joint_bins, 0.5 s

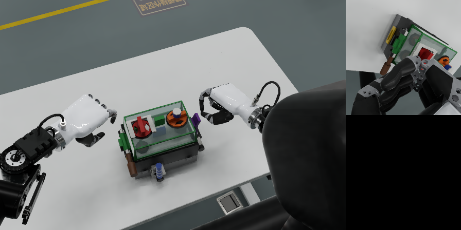R joints 50 -44 6 111 -98 -26 -43, 437 -106 192, 31 83 -47, 89 -8 44, 0, tips -66 121 182, -75 150 201, -73 119 151, -92 124 140, -112 129 130. L joints -71 47 4 -73 100 24 -30, 460 144 231, -6 -46 -89, 41 -82 40, 30, tips 49 113 185, 52 179 195, 53 126 143, 74 131 135, 94 134 126. Camera -26 173 968, 51 -22 -83, -39 -92 0

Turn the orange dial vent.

68 174 192 110 71 178 127 0 128 128 128 128 128 128 128 128 128 128 128 128 128 128 128 143 145 122 125 88 116 123 98 128 128 128 128 128 128 128 128 128 128 128 128 128 128 128
